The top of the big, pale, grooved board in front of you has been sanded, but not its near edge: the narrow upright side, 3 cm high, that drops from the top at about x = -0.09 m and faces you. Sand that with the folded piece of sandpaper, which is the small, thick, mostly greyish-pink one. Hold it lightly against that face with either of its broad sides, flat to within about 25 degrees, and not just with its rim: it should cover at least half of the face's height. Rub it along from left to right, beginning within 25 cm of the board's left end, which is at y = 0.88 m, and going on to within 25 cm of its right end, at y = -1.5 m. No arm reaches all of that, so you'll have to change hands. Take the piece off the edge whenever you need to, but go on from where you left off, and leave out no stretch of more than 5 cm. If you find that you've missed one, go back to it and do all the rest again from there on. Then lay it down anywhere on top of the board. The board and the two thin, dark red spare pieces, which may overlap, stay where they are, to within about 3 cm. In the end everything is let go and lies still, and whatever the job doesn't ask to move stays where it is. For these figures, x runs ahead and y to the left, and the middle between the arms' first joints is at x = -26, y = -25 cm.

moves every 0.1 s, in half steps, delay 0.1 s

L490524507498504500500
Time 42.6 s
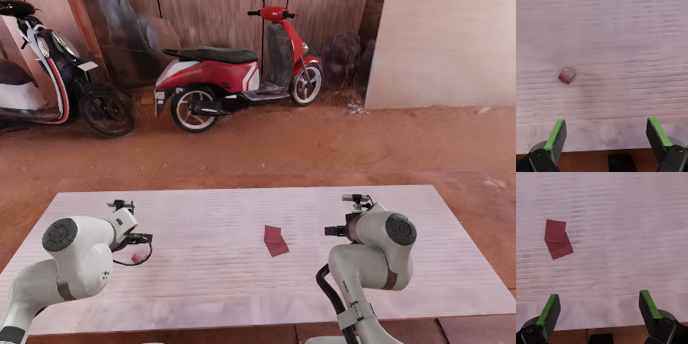C545 R583690363498587550600501502091e573648211 L403692354499589546600500501091e423647207

L477548515494508500500
L467570522488512497500
L458582530484514499500
L456582534482516499500
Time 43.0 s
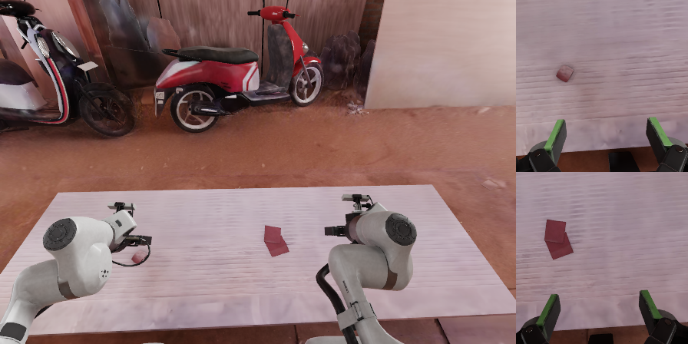C545 R583690363498587550600501502091e573648211 L400699355502590543600498499091e422644210

L456582538478518499500
L456580540476522497500
L456572542476522497500
L453570548476528493500
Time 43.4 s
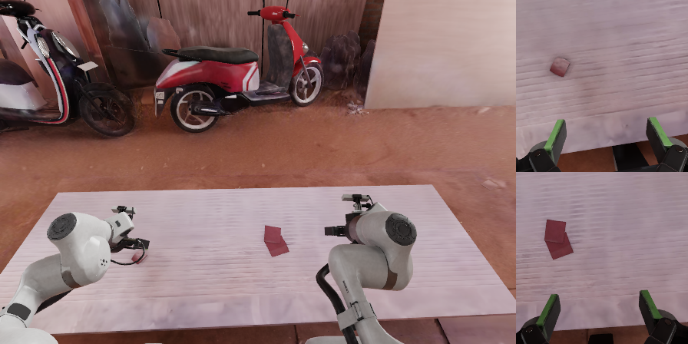C545 R583690363498587550600501502091e573648211 L395712358508594532599494492091e418635221

L451572550479530489500
L458560546483528489500
L462560546487530483500
L464562546491534480500
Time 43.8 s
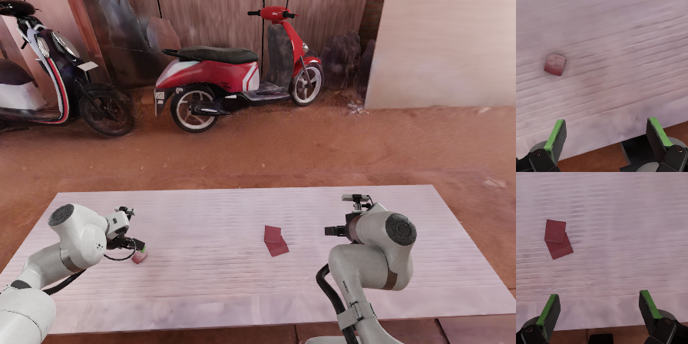C545 R583690363498587550600501502091e573648211 L388724362516596520597488480091e410626238

L472550539495530482500
L468554536501528482500
L468558536505530482500
L470556534509528482500
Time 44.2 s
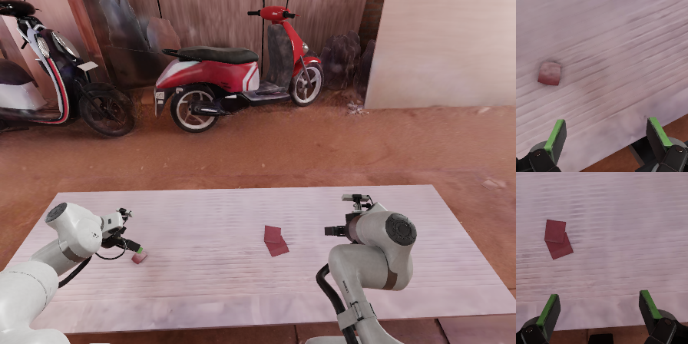C545 R583690363498587550600501502091e573648211 L383734366528595515592479466091e405623254

L464564536517524487484
L462570538522522491484
L460574538526520493485
L456580536528514497500
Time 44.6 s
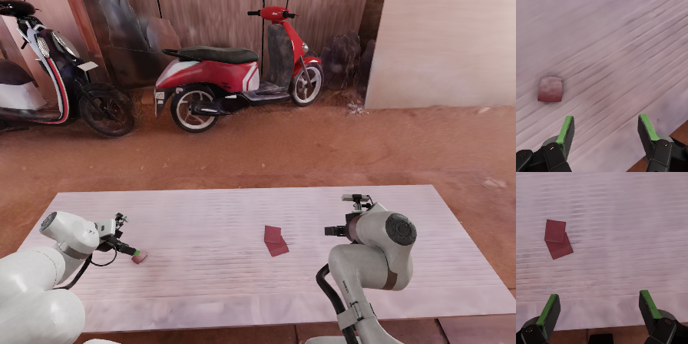C545 R583690363498587550600501502091e573648211 L378744369538590520584474453075e404622268

L454584536530510502500
L452586536532508506500
L450588533532508510500
L450588531529506512500
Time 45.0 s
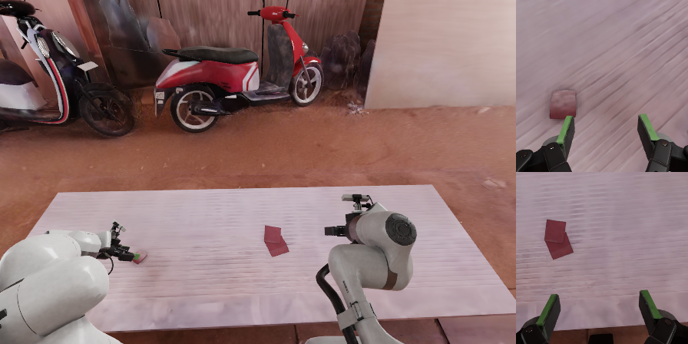C545 R583690363498587550600501502091e573648211 L373756373542585533582481445075e407624285

L450580527525504511500
L461562524522504509500
L469548522518504505500
L475536525516504503500
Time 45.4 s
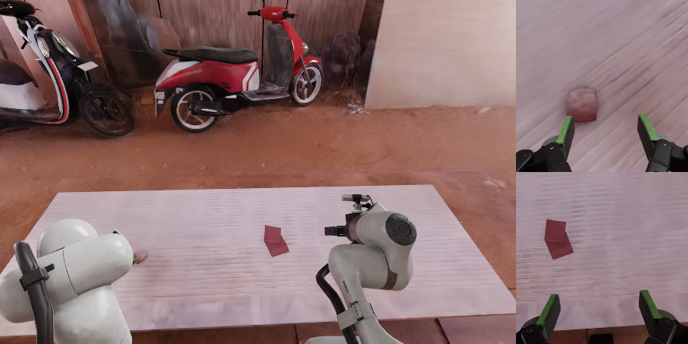C545 R583690363498587550600501502091e573648211 L367768375538583542582492443075e410629301

L479528525516504501500
L481524523514504501500
L485520519512504501500
L487518517512502501500
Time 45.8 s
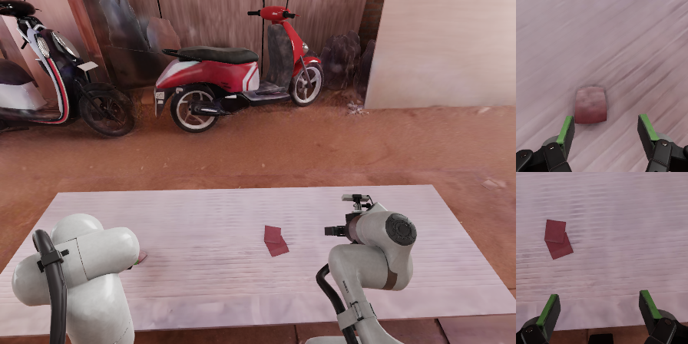C545 R583690363498587550600501502091e573648211 L365774376537581545581496441075e410633308

L489514517512502499500
L491514518512502499500
L489514517510502499500
L491510516510502501500
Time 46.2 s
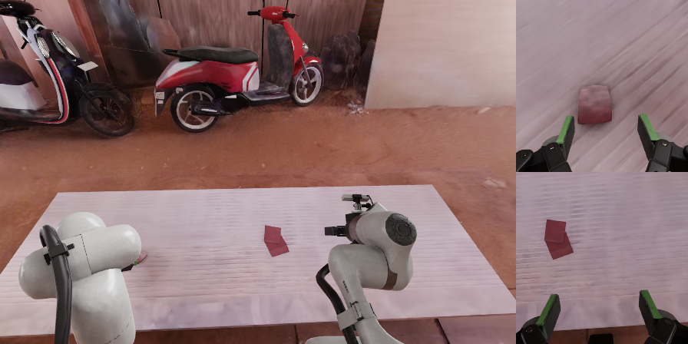C545 R583690363498587550600501502091e573648211 L363776377537580547580497441075e409635311

L493506516508502500500
L495500514508502500500
L497496514508502498500
L497496514508500498500
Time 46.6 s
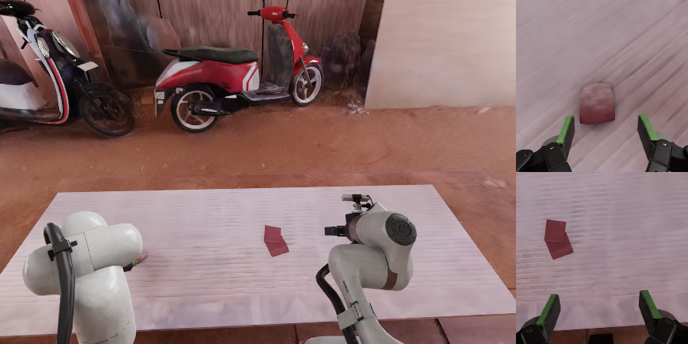C545 R583690363498587550600501502091e573648211 L363778377537580547580498440075e408636313

L497496512508500498500
L497498510
L500500506
hold
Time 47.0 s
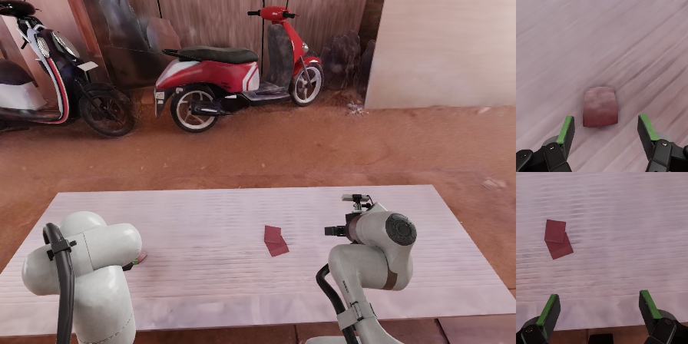C545 R583690363498587550600501502091e573648211 L362777379538578550580500440075e408636313

hold
hold
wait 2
L500510506
L501522512500496500500
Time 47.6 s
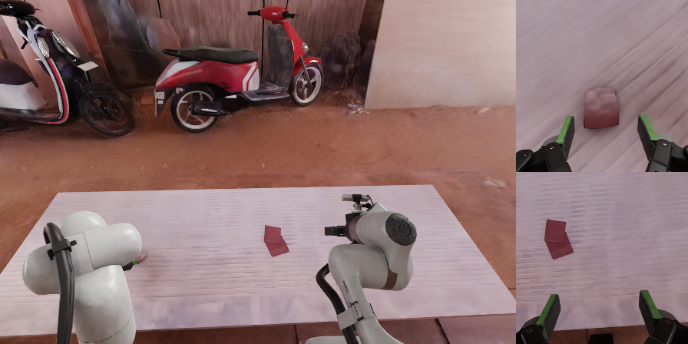C545 R583690363498587550600501502091e573648211 L362778379538578550580500440075e408637314

L501536516
L501544516498496500500
L499540512
L498536508
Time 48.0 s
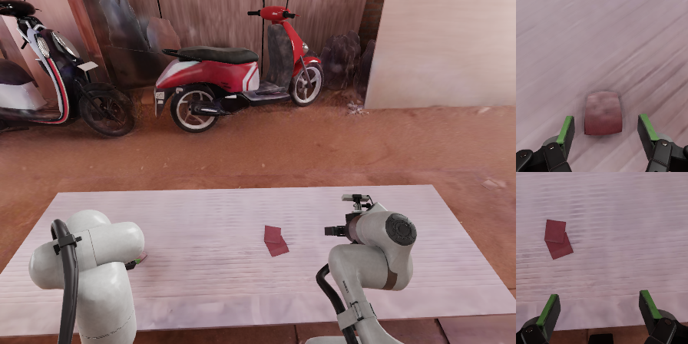C545 R583690363498587550600501502091e573648211 L363782382537577552581500442075e408639317

L496530504
L496524502
L496516500
L498514500
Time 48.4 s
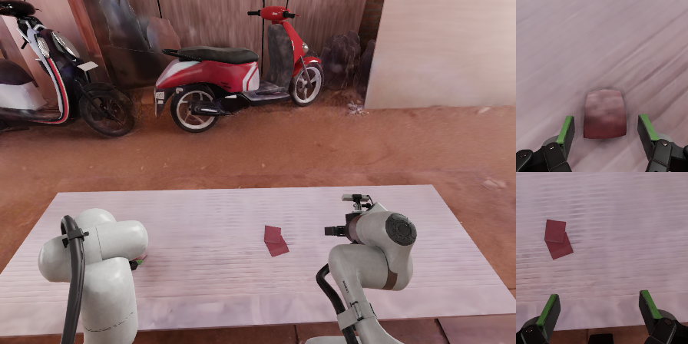C545 R583690363498587550600501502091e573648211 L363787382537578551582499442075e407643321

L498514500
L500516500
L498514500
L498510500
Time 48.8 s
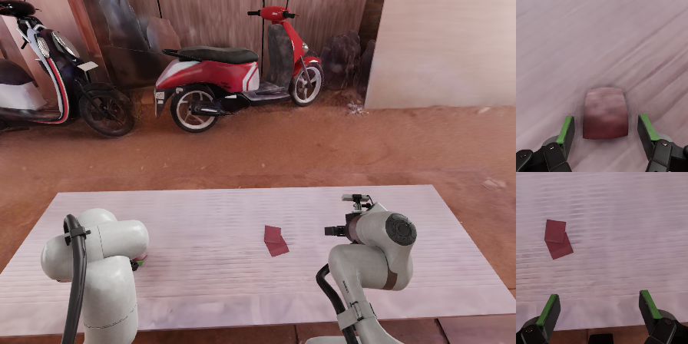C545 R583690363498587550600501502091e573648211 L363789382537578551582500442075e407644323

L498504500
hold
hold
hold
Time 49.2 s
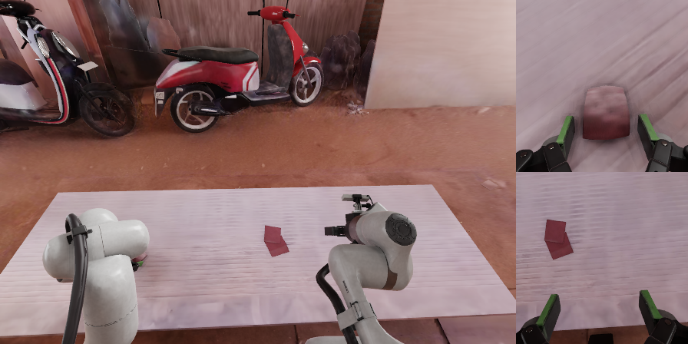C545 R583690363498587550600501502091e573648211 L363790382537578551582499442075e407645323

L500498498500498500460
L500498498500498500460
L502498498500498500460
L502498498500498500460
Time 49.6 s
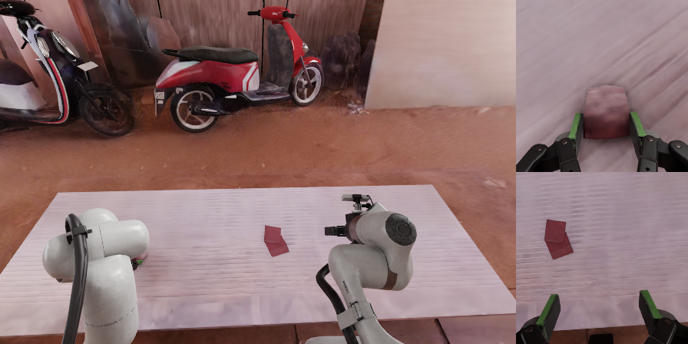C545 R583690363498587550600501502091e573648211 L362790382536578551582500442054e407645323

L502498498500500500460
L502498498500500500460
L502498498500500500460
hold
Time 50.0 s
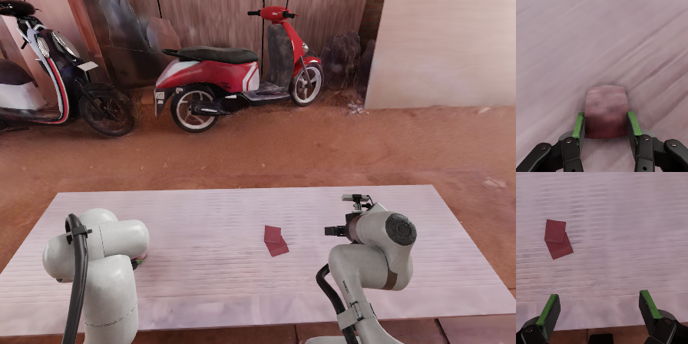C545 R583690363498587550600501502091e573648211 L363790382536578551582499443051e407645323

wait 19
L500474498
L500446498
L493408486498498502490
L486378469494496504490
